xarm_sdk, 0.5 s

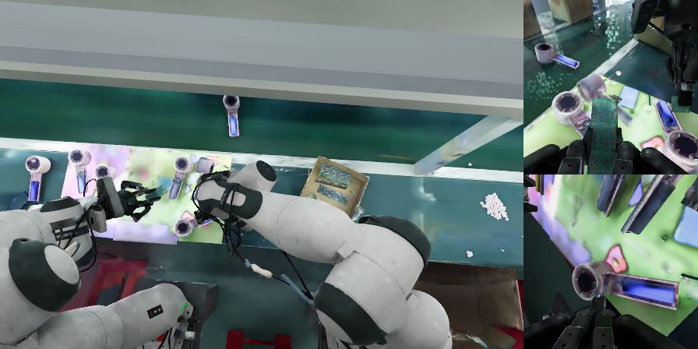R 280 213 89, -32 58 -75, 36 -65 -67, 4. L 345 364 122, 42 -72 -56, -87 -50 0, 28. Camera 170 4 1181, 25 2 -97, 8 -100 0
right.set_servo_cartesian([279.5, 213.1, 88.5, -138.2, 0.2, 28.8])
right.set_gripper_position(35)
left.set_servo_cartesian([344.6, 363.9, 122.0, -179.7, -55.8, -60.2])
left.set_gripper_position(270)

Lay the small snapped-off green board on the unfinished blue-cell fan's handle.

right.set_servo_cartesian([273.2, 224.4, 51.4, -138.3, 0.2, 28.9])
right.set_gripper_position(0)
left.set_servo_cartesian([344.4, 363.9, 122.0, -179.7, -55.9, -60.2])
left.set_gripper_position(0)
